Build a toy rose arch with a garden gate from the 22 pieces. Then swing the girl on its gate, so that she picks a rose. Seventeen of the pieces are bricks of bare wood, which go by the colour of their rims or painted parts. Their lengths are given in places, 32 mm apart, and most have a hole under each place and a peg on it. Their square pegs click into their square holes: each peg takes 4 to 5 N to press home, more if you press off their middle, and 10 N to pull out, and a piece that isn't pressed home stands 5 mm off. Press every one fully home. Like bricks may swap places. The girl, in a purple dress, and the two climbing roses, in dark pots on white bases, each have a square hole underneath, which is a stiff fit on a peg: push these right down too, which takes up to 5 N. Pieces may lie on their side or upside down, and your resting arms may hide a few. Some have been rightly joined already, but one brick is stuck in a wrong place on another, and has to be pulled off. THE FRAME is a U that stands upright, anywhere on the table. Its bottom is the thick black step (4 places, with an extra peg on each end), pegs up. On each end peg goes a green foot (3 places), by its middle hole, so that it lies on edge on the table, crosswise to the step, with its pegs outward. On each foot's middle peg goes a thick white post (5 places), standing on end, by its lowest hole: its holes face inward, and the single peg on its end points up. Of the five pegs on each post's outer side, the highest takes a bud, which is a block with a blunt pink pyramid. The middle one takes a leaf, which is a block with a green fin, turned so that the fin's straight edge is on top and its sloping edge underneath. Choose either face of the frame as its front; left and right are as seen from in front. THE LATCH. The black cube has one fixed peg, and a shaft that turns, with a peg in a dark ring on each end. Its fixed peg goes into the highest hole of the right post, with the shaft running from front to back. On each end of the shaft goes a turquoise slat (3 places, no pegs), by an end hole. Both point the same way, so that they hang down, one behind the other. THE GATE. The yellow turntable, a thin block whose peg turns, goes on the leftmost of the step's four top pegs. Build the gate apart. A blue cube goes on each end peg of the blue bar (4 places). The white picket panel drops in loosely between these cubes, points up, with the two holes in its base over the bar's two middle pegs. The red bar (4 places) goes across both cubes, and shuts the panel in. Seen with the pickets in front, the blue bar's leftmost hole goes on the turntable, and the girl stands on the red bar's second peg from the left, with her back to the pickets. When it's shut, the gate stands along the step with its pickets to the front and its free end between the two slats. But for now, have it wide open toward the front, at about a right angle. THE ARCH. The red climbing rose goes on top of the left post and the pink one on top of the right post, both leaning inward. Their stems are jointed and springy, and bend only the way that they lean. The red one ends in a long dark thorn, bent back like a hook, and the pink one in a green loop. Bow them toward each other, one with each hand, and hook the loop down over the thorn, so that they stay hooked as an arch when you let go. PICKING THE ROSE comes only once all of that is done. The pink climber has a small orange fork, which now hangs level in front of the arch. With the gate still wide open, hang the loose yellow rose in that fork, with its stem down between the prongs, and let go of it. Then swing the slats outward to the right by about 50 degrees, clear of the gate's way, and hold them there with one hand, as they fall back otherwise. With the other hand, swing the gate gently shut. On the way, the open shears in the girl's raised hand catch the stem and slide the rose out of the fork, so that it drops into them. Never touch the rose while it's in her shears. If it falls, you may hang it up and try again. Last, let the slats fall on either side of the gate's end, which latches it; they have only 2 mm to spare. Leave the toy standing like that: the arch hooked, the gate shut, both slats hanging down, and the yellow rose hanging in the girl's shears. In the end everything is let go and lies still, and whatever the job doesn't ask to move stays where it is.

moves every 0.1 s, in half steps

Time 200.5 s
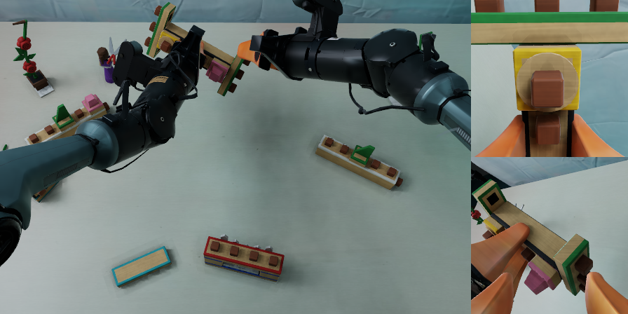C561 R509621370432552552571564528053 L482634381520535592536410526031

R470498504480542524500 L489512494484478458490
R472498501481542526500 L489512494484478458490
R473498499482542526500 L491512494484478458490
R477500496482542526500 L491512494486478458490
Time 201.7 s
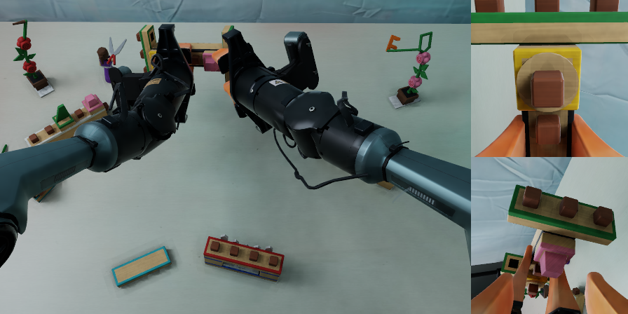C561 R500623364454546576532589466053 L480637379514539591492409541031

R497500486495538529500 L502506498
R495502497497536527500 L502506498
R493504505498530523500 L502508498
R496508509499522516500 L502508498
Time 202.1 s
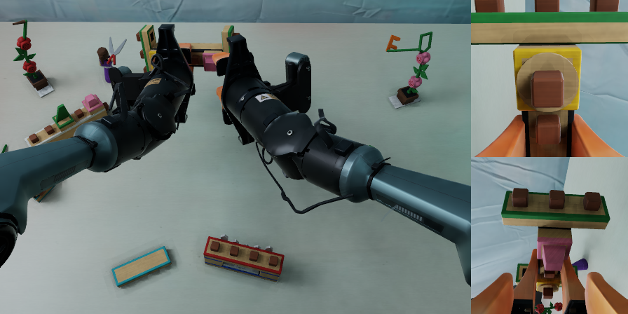C561 R499623362461541582511591460053 L480637379514539591492409541031

R495512515500514508500 L502506498
R494510520502506502500 L502506500
R492508522 L502506500
R492506522 L502506500
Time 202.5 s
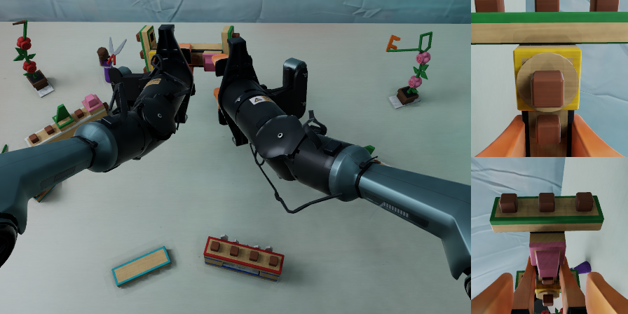C561 R498625364463541583507591458053 L480637379514539591491409541031

R494504520 L502506500
R497502515 L504506499
R498500513 L504506497
R498500511 L504506497
R498500511 L502506500
R498500511 L502506500
R498500509 L504506499
R498500509 L504506497
R498502511 L504506497
R498502509 L504506499
R498502509 L502506500
R498502509 L502506500
R498500509 L504506497
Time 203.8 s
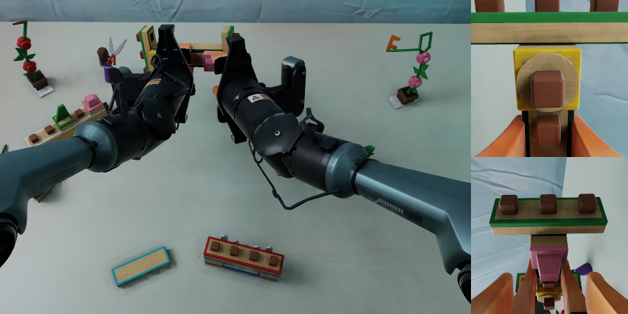C561 R498625365463541583507591458053 L480637379514539591491409541031

R498500509 L504506497
R500500508 L504506499
R500500508 L502506500
R500500508 L504506497
R500500508 L504506497
R499498506 L504506499
R499498506 L502506500
R499498506 L502506500
R499498506 L504506499
R499498506 L504506497
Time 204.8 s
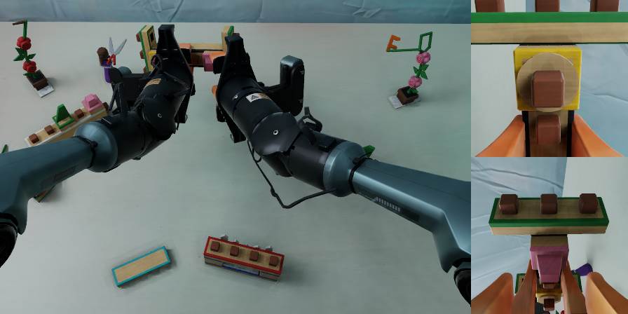C561 R498625365463541583507591459053 L480637379514539591491409541031

R501500506 L504506497
R501500504 L504506499
R501500504 L504506499
R501500504 L502506500
R501500504 L504506497
R501500504 L504506497
R501500504 L504506499
L502506500
L502506500
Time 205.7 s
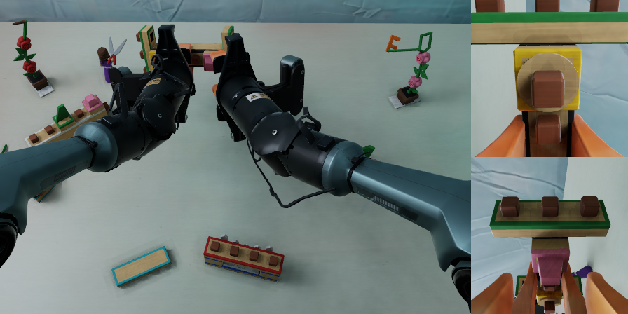C561 R498626366464541584507591459053 L480637379514539591491409541031

L504506497
L504506497
L504506497
R497508515504500497500 L502506500
R495512525506502497500 L502506500
R497512525 L504506497
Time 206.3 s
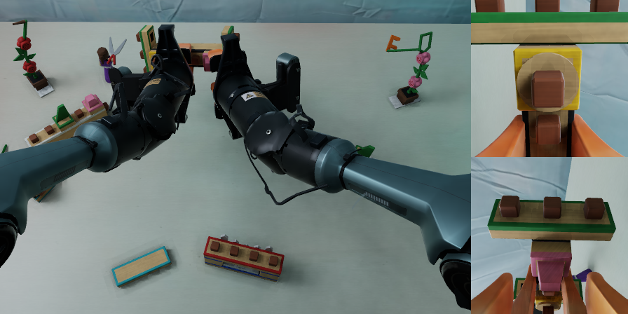C561 R497627368464539585510592461053 L480637379514539591491409541031

R498510523 L504506497
R498506523 L504506499
R499504516 L504506499
R499504516 L504506497
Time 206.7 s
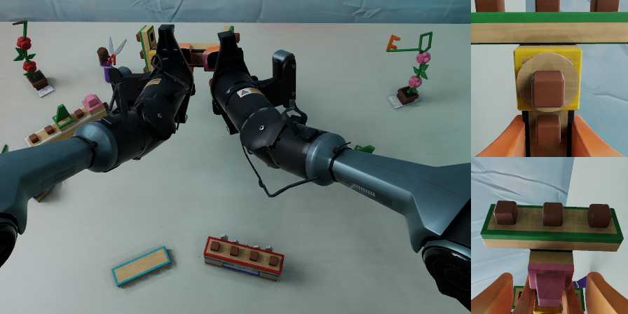C561 R496628371465539585510592462053 L480637379514539591491409541031

R499506515 L504506499
R497506517 L502506500
R498506513 L502506500
R498506511 L504506499
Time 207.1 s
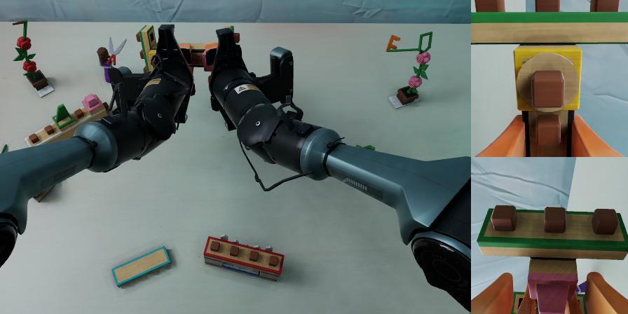C561 R495629373465538586510592462053 L480637379514539591491409541031

R498506509 L504506497
R498506509 L504506497
R499504504498500502485 L504506499
R500502502498500502485 L504506499
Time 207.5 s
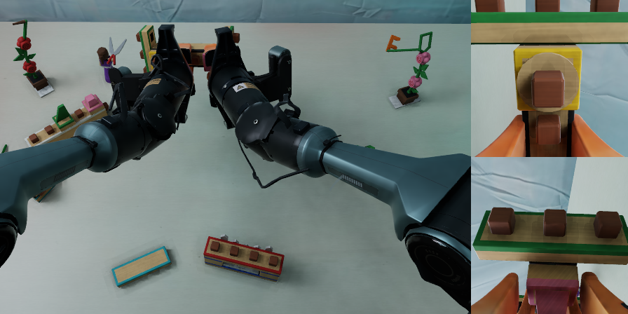C561 R495629375466538586510592463042 L480637379514539591491409541031

R500502502498500502493 L502506500
L502506500
L504506499
L504506497
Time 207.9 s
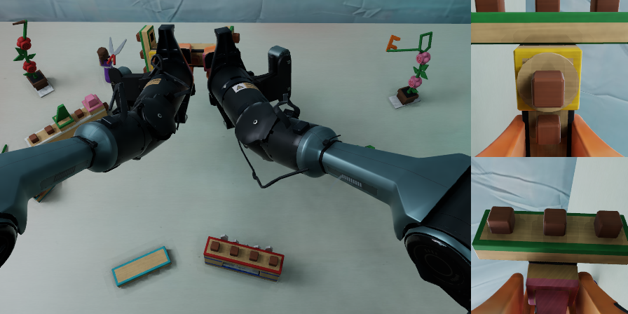C561 R495630375465538586510592463038 L480637379514539591491409541031

R502502500498500502462 L504506497
R502502500498500500462 L504506499
R502502500498500500470 L504506499
R502502500498500500470 L504506497
R502500500498500500470 L504506497
L504506499
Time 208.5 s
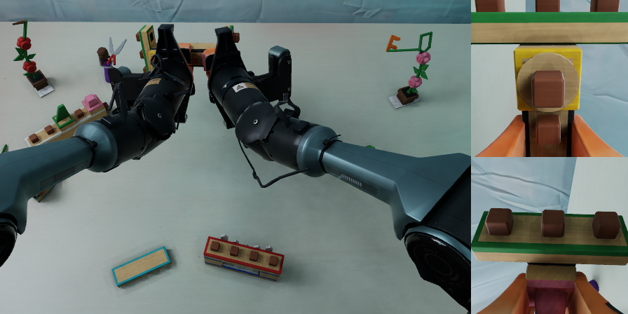C561 R495630375465538586509592463031 L479637379514539591491409541031

L502506500
L502506500
L504506499
L504506497
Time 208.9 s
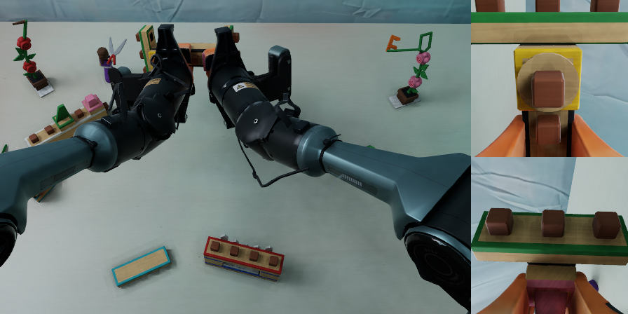C561 R495630375465539585510592462031 L479637379514539591491409541031

L504506497
L504506499
L504506499
L504506499
L504506499
L504506499
L504506499
L506506499
L506506499
L504504499
L504504499
L504506499
L504504499
L504504499
L504504499
L504504499
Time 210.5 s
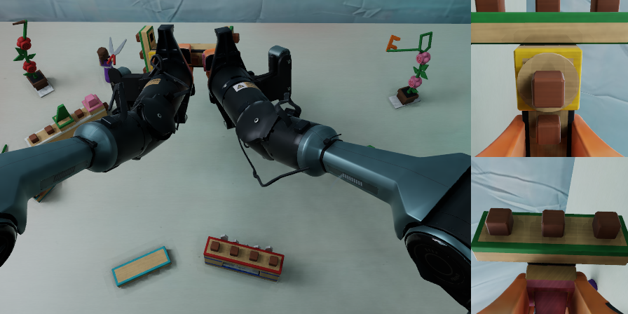C561 R495630375465539585509592462031 L479637379514540591491409541031

L504504499
L506504499
L506504499
L504504499
R495498497500498500490 L502508500
R490494492502496500490 L500510500498500502490
R486492488502494502490 L498512502
R481490485502492502490 L496514503
R476488482502490500490 L493516503496498503490
R470486479502490500490 L491520506
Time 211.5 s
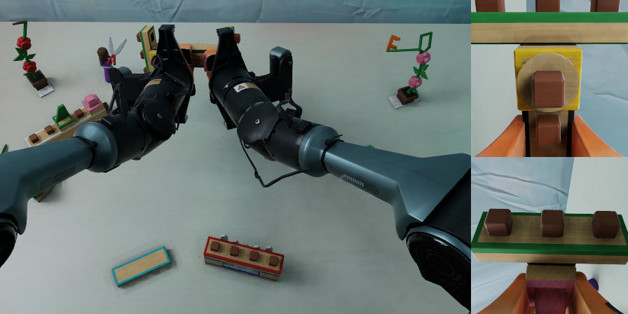C561 R495630374465539585508592461031 L480637379515539591491409541031

R467484476502488500490 L489522506
R465480474502488500490 L487524507496496503490
R460478471504486499490 L485526509497496505490
R455476468504484501490 L481528510495496505490
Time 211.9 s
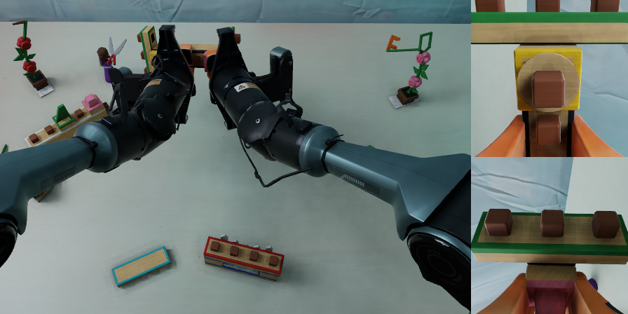C561 R495630374465539585508592461031 L480637379515540591491409541031

R451474465504482501490 L480530510495494505490
R446472461504480501490 L478532512495494505490
R446472461504480501490 L478532512495494505490
R441470458504478501490 L476534513495492505490
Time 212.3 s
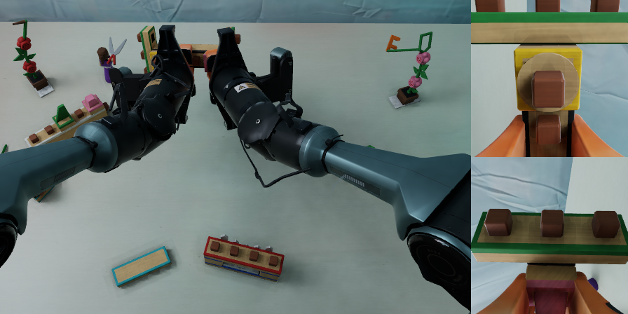C561 R495630374465539585508592461031 L480637379515540591492409541031

R439466457504478501490 L474538513495492505490
R439464457506478501490 L474538513495492505490
R439464457506478501490 L474536513495492505490
R439466457504478501490 L474536513495492505490
R439466457504478501490 L474536513495492505490
R439466457506478501490 L474538513495492505490
R439466457506478501490 L474538513495492505490
R439466457504478501490 L474536513495492505490
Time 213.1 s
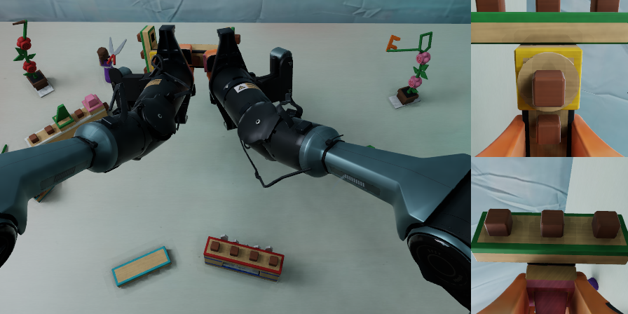C561 R495630374465539585508592461031 L480637379515540591492409541031

R441466456504478501490 L474538513495492505490
R439466457506478501490 L474538513495492505490
R436464455506478501490 L472540513495492505490
R434462452504476501490 L470542516493492505490
R429460448506474501490 L470544516493492505490
R426458445506474501490 L468546516493490505490
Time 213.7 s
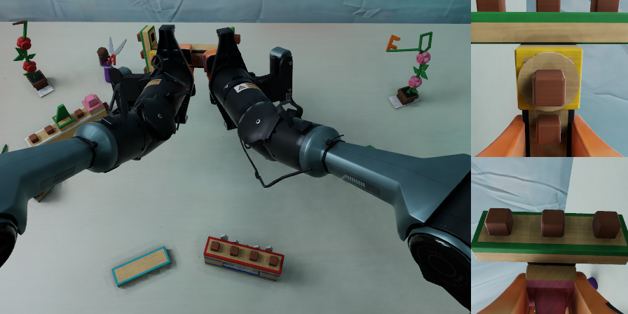C561 R495630374464539585508592461031 L480637379514539591492409541031

R424456443507474503490 L466548517493490505490
R421454440507472503490 L465550517493490505490
R451466465506482501490 L483538507493496503490
R473482485506488499490 L494522503
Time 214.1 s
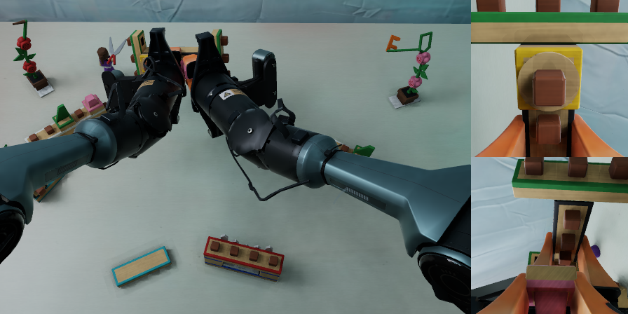C561 R487626367455538581510592462031 L474641381509542590491410543031

R477486488506490497490 L498518500
R477486488504492499490 L500518500
R477486488504492497490 L500518500
R477486488504492497490 L500518500
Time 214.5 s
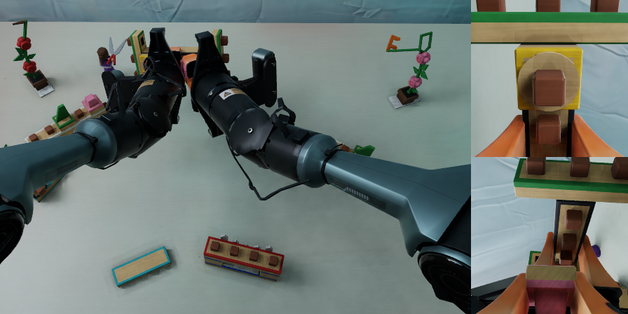C561 R487625367455538581510592463031 L474641381509542590491410543031

R480488490504492497490 L500518500
R480488490504492499490 L500518500
R480486490504492499490 L500518500
R477486488504492499490 L500516500
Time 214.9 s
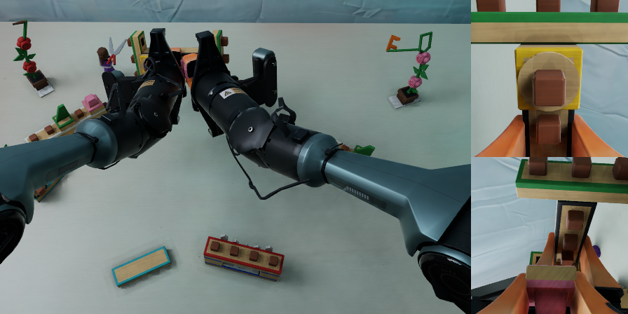C561 R487625367455538581510592462031 L474642381509542590491410543031

R477488488504492499490 L500514500
R477488488504492499490 L500510500
R477486488504492499490 L502510500
R477486488506492497490 L502510500
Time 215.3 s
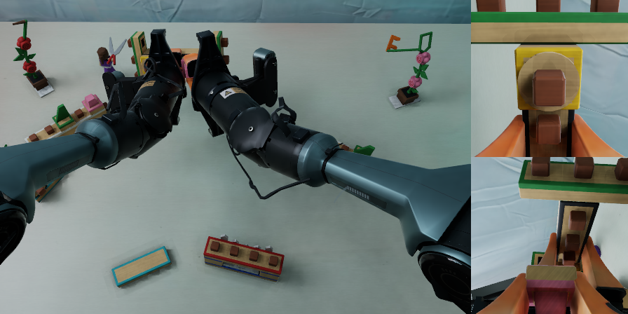C561 R487625368455538581509592462031 L474642381509542590491410543031

R477488488506492497490 L502510500
R477486488506492497490 L500508500
R477486488504492499490 L500508500
R477486488504492499490 L500510500
R477488488504492499490 L500508500
R477488488504492499490 L500508500
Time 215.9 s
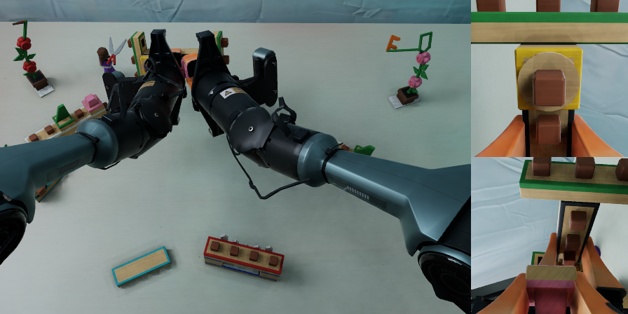C561 R487625368455538581510592462031 L475642381509542590491410543031

R477486488504492499490 L500510500
R477486488506492499490 L500508500
R477488488506492497490 L500508500
R477488488504492497490 L502508500
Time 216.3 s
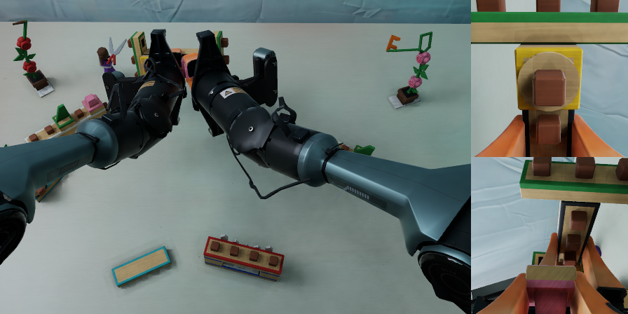C561 R487625368455538581510592463031 L475642381509542590491410543031

R477488488506492497490 L502508500
R477488488504492499490 L502508500
R477486486504492499490 L500508500
R477486486504492499490 L500508500
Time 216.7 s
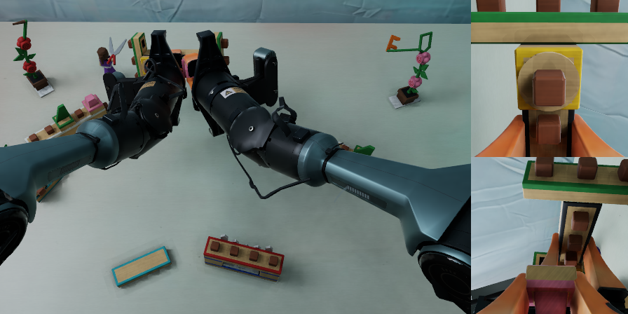C561 R487625368455538581510592462031 L475643381509543590491410543031

R477488486504492499490 L500506500
R475488486504492499490
R477486486504492499490
R494480501501486504490
R511474516496482509490
R534484520487486507490
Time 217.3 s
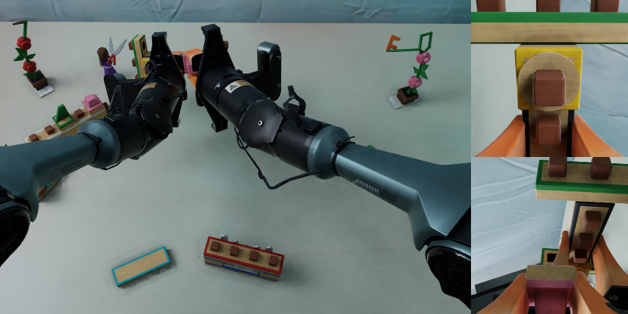C561 R489624369450538578508591460031 L475644381509544590492411544031

R557502524484494499490
R565512522483498495490 L500494500
R541510511487498496490 L500494500
R542516506487500494490 L500494500
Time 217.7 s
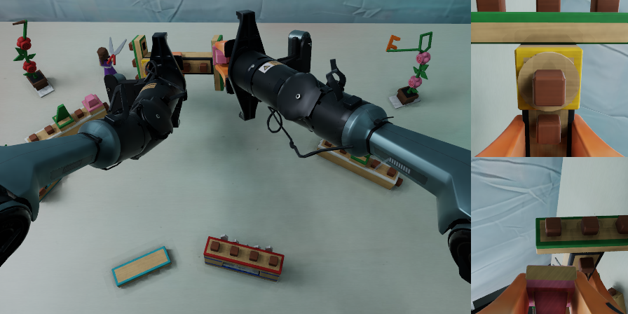C561 R500625374451545575506587451031 L475644381509544590492411544031

R552522504484502493490 L500494500
R567528508480506492490 L500494500
R547520503484504493490 L500494500
R549522499484506493490 L500494500
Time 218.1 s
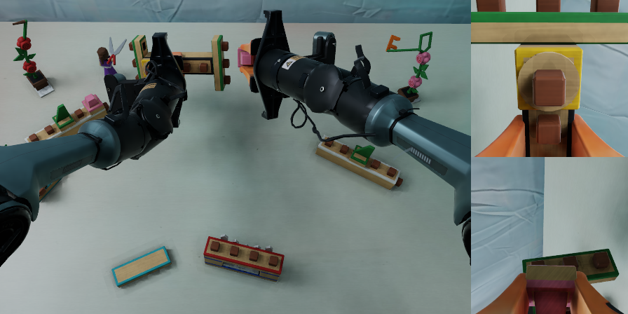C561 R510629376455553572504581442031 L475644381509544589492411544031

R557524497482506491490 L500494500
R571526501480508492490 L500496500
R551520499486506492490 L500496500
R550522495485506495490 L500496500
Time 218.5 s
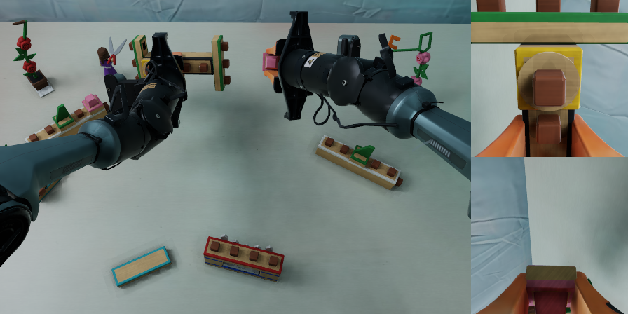C561 R521632377461561569501575434031 L475644381509544589492411544031

R557526491483506495490 L500496500
R573530490478510494490 L500494500
R551522490485506495490 L500496500
R548522485483506497490
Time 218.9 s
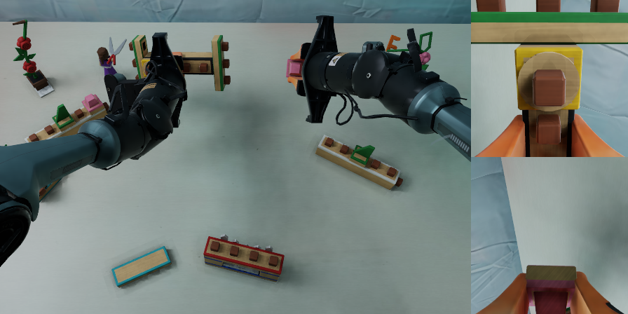C561 R532636376466568565497568427031 L475644381509544589492411544031

R555524481481506497490 L500496500
R571530478477510498490 L500496500
R550522482483506497490 L500496500
R547522477482506499490 L500496500
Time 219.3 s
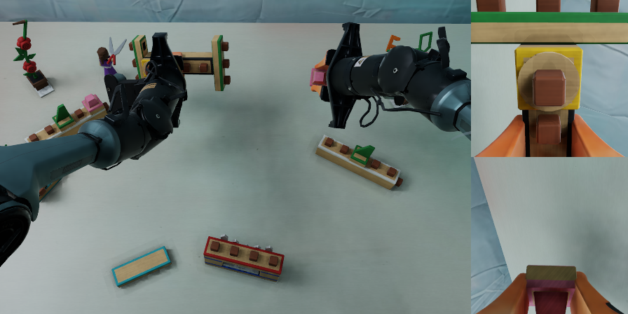C561 R543640374470575559491560420031 L475644381509544589492411544031

R554524471480508502490 L500496500
R567528467476512503490 L500496500
R546522475482508501490
R543522469480508504490
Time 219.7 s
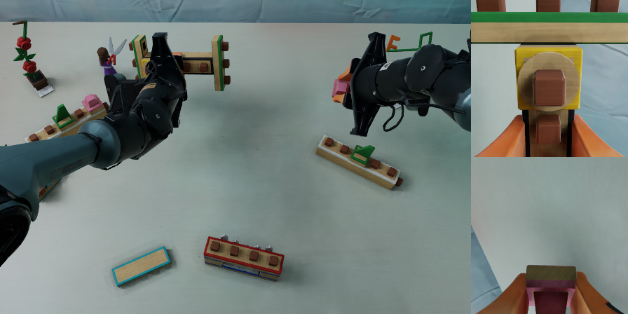C561 R554643370473580553484551415031 L475644381509544589492411544031

R547522460477508506490
R557526455475512509490
R557526448474512511490
R554526443472512513490
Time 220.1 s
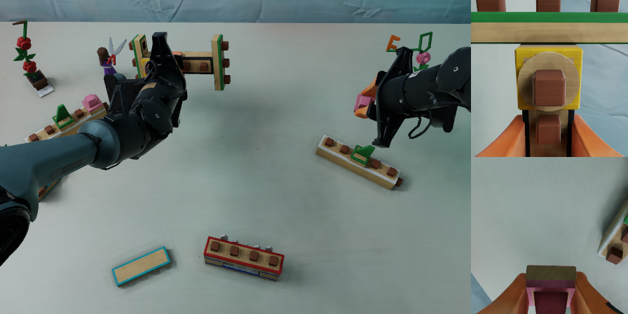C561 R565647363473585545473538412031 L475644381509544590492411544031

R545522447474508513490
R542522441475510519490
R541522437476510523490
R530518445479508520490
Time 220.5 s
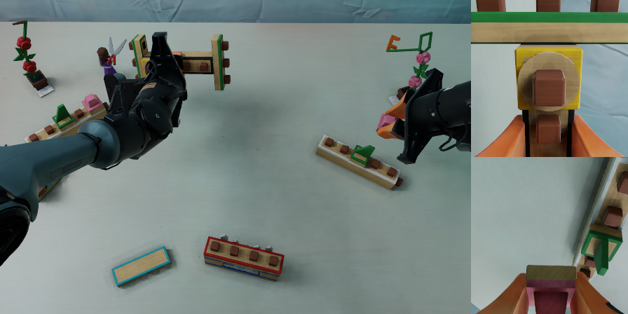C561 R575650354468588536461523411031 L475644381509544590492411544031

R524520445480508522490
R518522446482508522490
R514522446484506523490
R508526458487504519490
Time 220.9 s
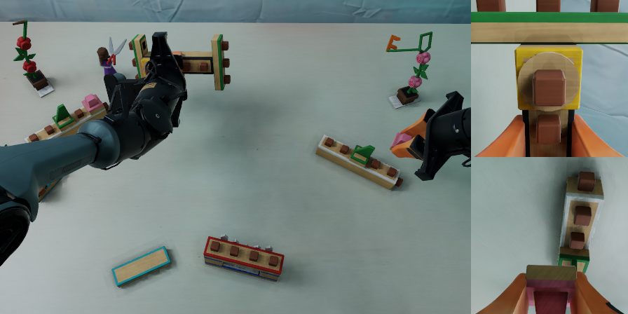C561 R580653346461587531452510413031 L475644381509544590492411544031

R500528469490500514490
R496530476492498510490
R494530481491498508490
R493528485493498507490
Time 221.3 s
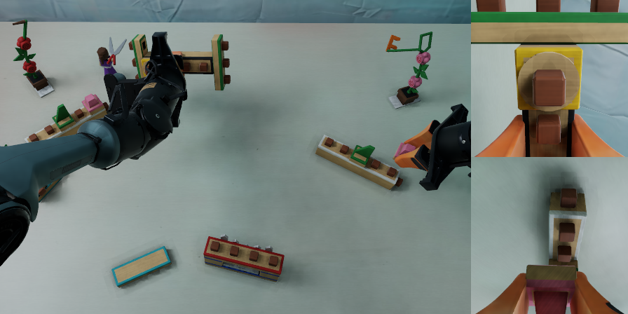C561 R581656343458586530450506414031 L475644381509544590492411544031

R492526489495496505490
R490528492494496503490
R491530496496496503490
R493530497
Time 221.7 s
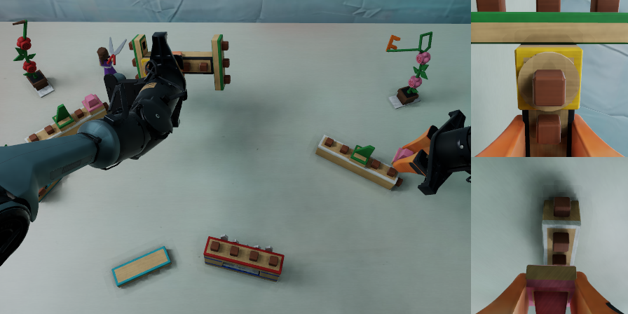C561 R581659342457585529450504414031 L475644381509544590492411544031

R493526497
R493520497
R493516497
R493514497
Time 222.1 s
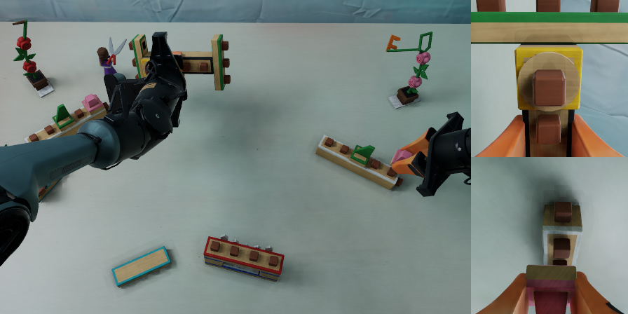C561 R581660342457585529450504414031 L475644381509544590492411544031

R491512496
R493510497
R493506497
R494504499
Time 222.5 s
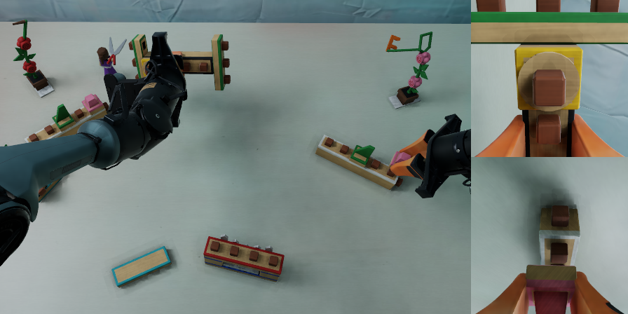C561 R581661342456585528450503413031 L475644381509544590492411544031

R494504499
R494504499
R494504499
R494504499
R494504499
R496502499
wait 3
R493500497
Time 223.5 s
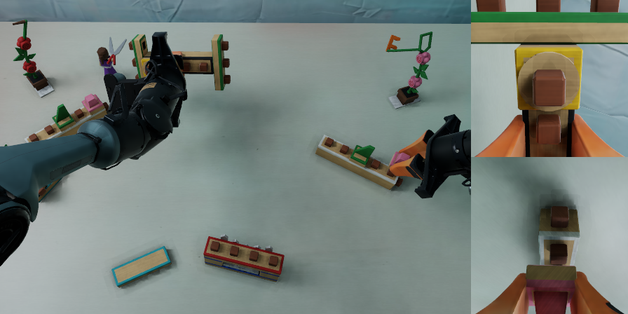C561 R581662342456585528450503413031 L475644381509544590492411544031

R489500494
R491506496
R496508499
R498504502
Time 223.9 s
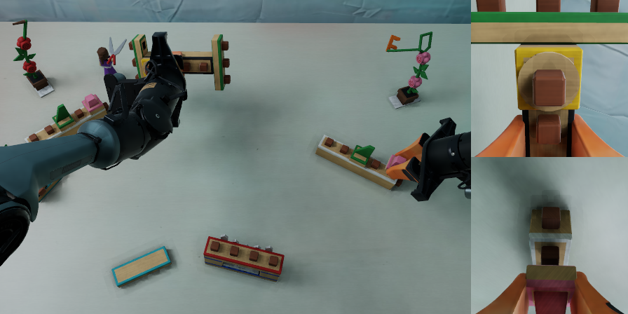C561 R579663341456585527451502413031 L475644381509544590492411544031

hold
hold
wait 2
R502502500498500498490
R502506500
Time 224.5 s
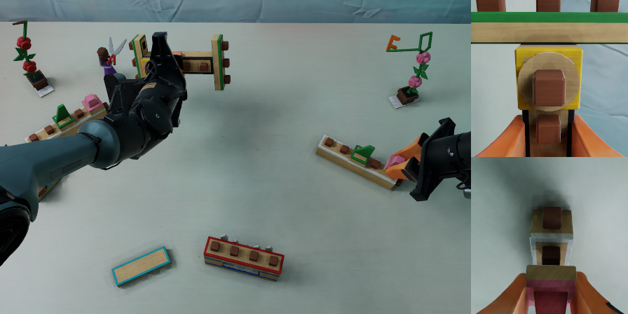C561 R579663341456585528451503413031 L475644381509544590492411544031

R502506500
R504506499
R504508499
R502510500
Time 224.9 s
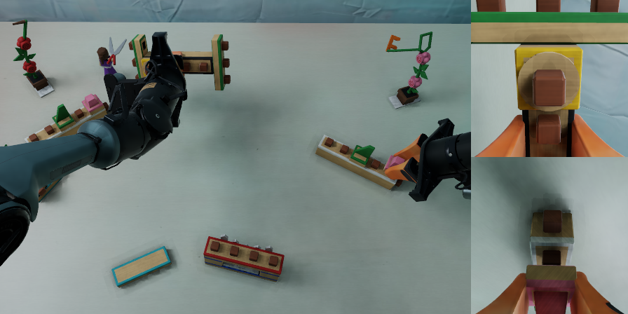C561 R579664341456586527450502413031 L475644381509544590492411544031

R504510497
R506508497
R504504501
R503502506
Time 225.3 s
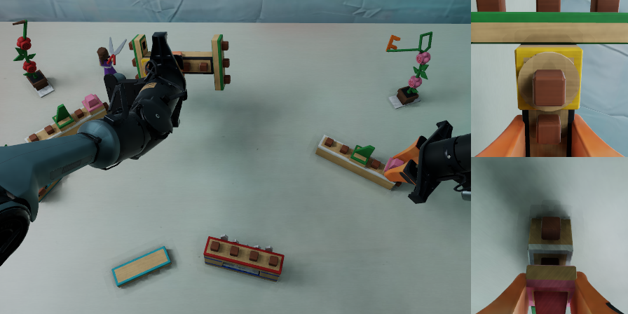C561 R579665341456586527451502413031 L475644381509544590492411544031

R499500506
R495500507
R497498505
R496498501
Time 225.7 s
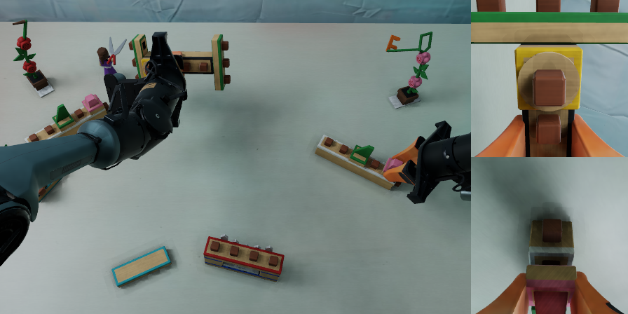C561 R579666341456586526451502413031 L475644381509544590492411544031

R500498498
R503498495
R504498499
R500498502
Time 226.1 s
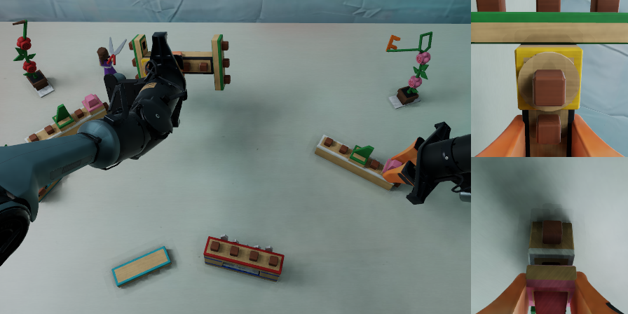C561 R579666341456586526451502413031 L475644381509544590492411544031

R503498504
R503498504
hold
hold
hold
hold
hold
R502498502
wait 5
R500502502
R500504502
R500508500
R500510500
R501514496498502498490
